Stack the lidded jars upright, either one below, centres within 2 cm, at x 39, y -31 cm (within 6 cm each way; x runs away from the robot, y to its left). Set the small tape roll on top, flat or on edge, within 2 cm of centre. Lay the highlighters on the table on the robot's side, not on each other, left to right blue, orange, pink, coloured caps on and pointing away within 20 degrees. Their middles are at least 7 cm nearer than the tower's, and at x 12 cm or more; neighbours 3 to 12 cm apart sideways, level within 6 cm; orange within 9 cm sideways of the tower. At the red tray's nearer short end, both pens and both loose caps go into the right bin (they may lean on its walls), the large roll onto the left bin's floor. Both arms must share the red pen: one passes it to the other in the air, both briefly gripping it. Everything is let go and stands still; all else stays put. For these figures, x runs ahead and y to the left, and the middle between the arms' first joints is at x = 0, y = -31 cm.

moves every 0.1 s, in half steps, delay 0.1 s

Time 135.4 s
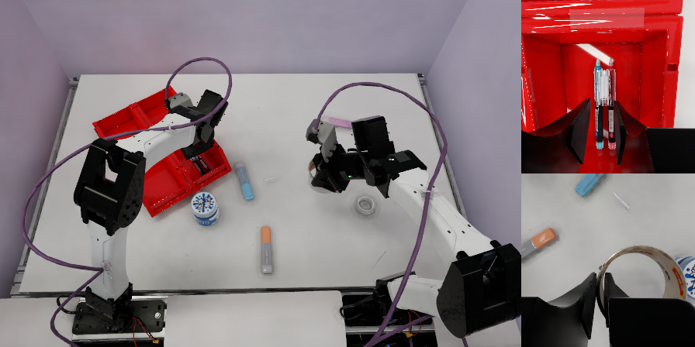C560 R530705360429563532545506589007 L451727403461577550581503559026

R432460537513496504494 L501436501
R429462534513496504494 L499432499
R409462532513492504494 L500424500
R427464533511494505494 L500430503
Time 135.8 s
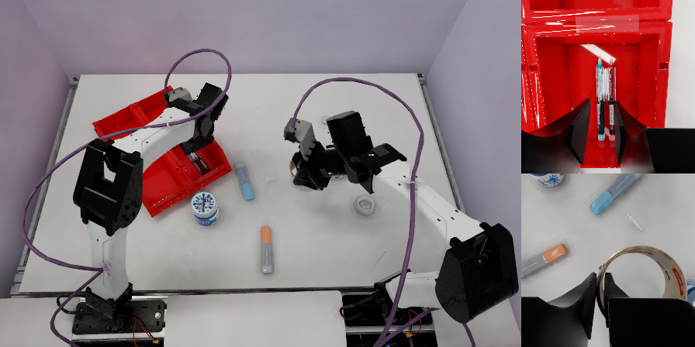C560 R521704361428563528540505592007 L451723403460578549581505559026

R429464534513496507494 L483424495504504496514
R424464536513496507494 L466418487501508496514
R403462532513492507494 L450408480498510496510
R420464529513492507494 L463422484500510494500
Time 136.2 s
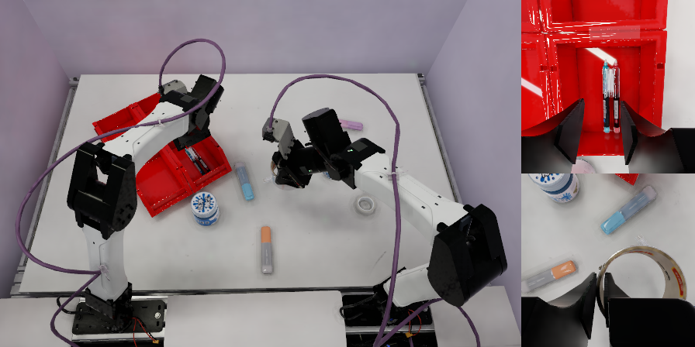C560 R508704361426564522533505594007 L448715402460578549581505558039

R423466531512494508494 L457440478498512493500
R423466531512494508494 L451460473496516493500
R404464530512492508494 L436470463493516493500
R419466527512492508494 L446478470496514493500
